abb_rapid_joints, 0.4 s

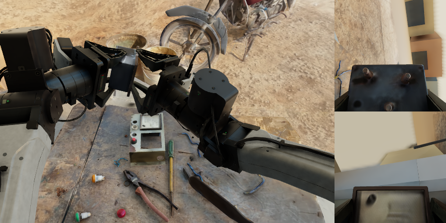R joints 43 86 67 29 1 104, 360 102 417, 73 66 18, -3 30 -95, 77. L joints 5 70 82 -31 43 -66, 348 145 431, 75 -62 -23, 5 -30 95, 63. Camera -117 72 737, 73 -5 -68, -6 -100 0
T_ROB_R: MoveAbsJ [43.2,86.0,66.9,29.4,1.1,104.1], vmax, fine, tool0;
T_ROB_R: g_MoveTo 76.9;
T_ROB_L: MoveAbsJ [4.8,69.6,82.4,-31.4,42.8,-65.6], vmax, fine, tool0;
T_ROB_L: g_MoveTo 63.2;

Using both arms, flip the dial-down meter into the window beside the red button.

T_ROB_R: MoveAbsJ [37.8,84.0,76.3,6.6,-14.9,91.3], vmax, fine, tool0;
T_ROB_R: g_MoveTo 36.2;
T_ROB_L: MoveAbsJ [-0.2,57.7,61.4,-7.1,32.2,-90.5], vmax, fine, tool0;
T_ROB_L: g_MoveTo 22.4;
